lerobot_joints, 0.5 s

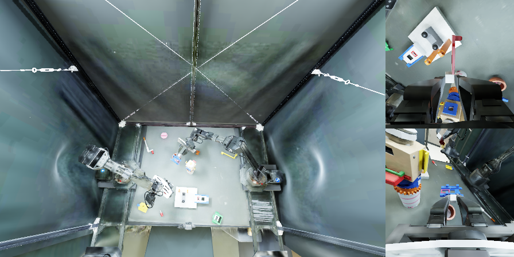R joints -35 44 -16 -102 -78 37, 132 82 127, -76 58 -29, 45 79 41, 15. L joints -23 -12 25 14 58 100, -88 118 203, 6 -37 -93, 64 73 -25, 13. Camera -196 16 1252, 43 -2 -90, 1 -100 3
{"right_j1.pos": -34.9, "right_j2.pos": 43.9, "right_j3.pos": -16.1, "right_j4.pos": -102.5, "right_j5.pos": -78.4, "right_j6.pos": 37.0, "right_grip.pos": 24, "left_j1.pos": -22.5, "left_j2.pos": -11.9, "left_j3.pos": 24.9, "left_j4.pos": 14.4, "left_j5.pos": 58.1, "left_j6.pos": 99.9, "left_grip.pos": 21}

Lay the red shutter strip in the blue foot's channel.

{"right_j1.pos": -37.9, "right_j2.pos": 41.0, "right_j3.pos": -12.3, "right_j4.pos": -100.4, "right_j5.pos": -75.7, "right_j6.pos": 43.4, "right_grip.pos": 0, "left_j1.pos": -12.9, "left_j2.pos": -19.6, "left_j3.pos": 29.5, "left_j4.pos": 14.6, "left_j5.pos": 40.5, "left_j6.pos": 94.3, "left_grip.pos": 0}
